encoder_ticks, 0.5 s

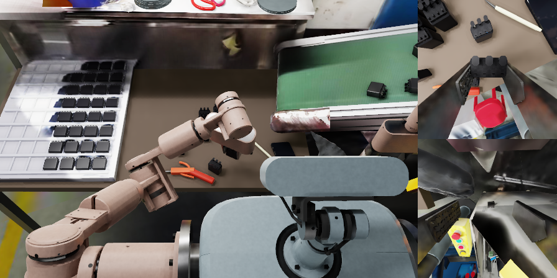R joints -53 65 90 -104 30 139 10, 425 -422 110, 1 -2 -100, -3 -100 2, 82. L joints -134 -105 152 -85 -27 107 -44, 468 62 99, 18 -10 -98, -47 -88 0, 42. Camera -140 137 1041, 57 0 -82, 0 -100 0
1448,2784,3070,869,2388,3626,2161,82,520,852,3779,1075,1740,3270,1546,42

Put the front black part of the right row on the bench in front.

1448,2784,3070,869,2388,3626,2161,82,556,833,3813,1035,1771,3302,1470,38
